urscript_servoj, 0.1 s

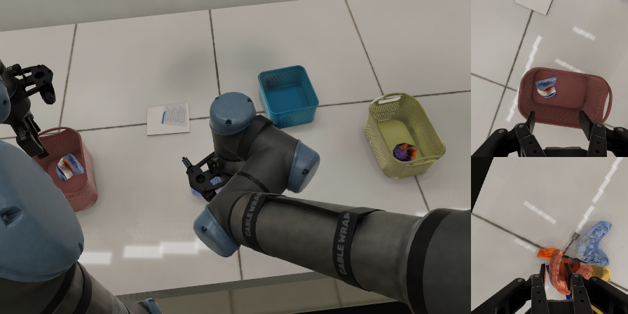R joints -37 -106 -116 -47 90 -73, 411 28 40, 0 0 -100, 81 58 1, 33. L joints -57 -95 -111 -65 90 94, 482 458 155, 0 0 -100, -87 -49 0, 71. Camera 8 -11 855, 53 5 -85, 3 -100 -4
servoj([-0.6394, -1.8536, -2.0301, -0.8261, 1.5675, -1.2702]) # right
rq_move(159) # right
servoj([-0.9895, -1.6549, -1.9291, -1.1270, 1.5735, 1.6354]) # left
rq_move(48) # left

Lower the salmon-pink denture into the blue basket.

servoj([-0.6431, -1.8547, -2.0238, -0.8362, 1.5747, -1.2739]) # right
rq_move(254) # right
servoj([-1.0024, -1.6421, -1.9287, -1.1568, 1.5536, 1.6290]) # left
rq_move(49) # left
